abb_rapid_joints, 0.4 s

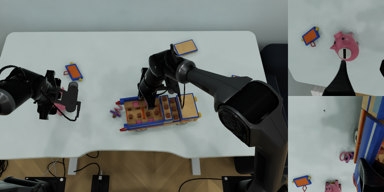R joints 38 122 -84 15 49 111, 311 7 132, -4 28 -96, -99 -14 0, 6. L joints -10 84 -43 14 39 72, 280 286 188, 25 6 -97, -97 8 -24, 58. Camera -3 6 854, 40 -1 -92, 0 -100 1
T_ROB_R: MoveAbsJ [38.0,121.9,-84.0,15.0,49.2,110.5], vmax, fine, tool0;
T_ROB_R: g_MoveTo 5.9;
T_ROB_L: MoveAbsJ [-10.4,84.4,-43.1,14.4,39.1,71.6], vmax, fine, tool0;
T_ROB_L: g_MoveTo 58.4;

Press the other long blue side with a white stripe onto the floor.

T_ROB_R: MoveAbsJ [38.4,122.6,-84.0,14.1,49.1,110.8], vmax, fine, tool0;
T_ROB_R: g_MoveTo 0.0;
T_ROB_L: g_MoveTo 58.5;
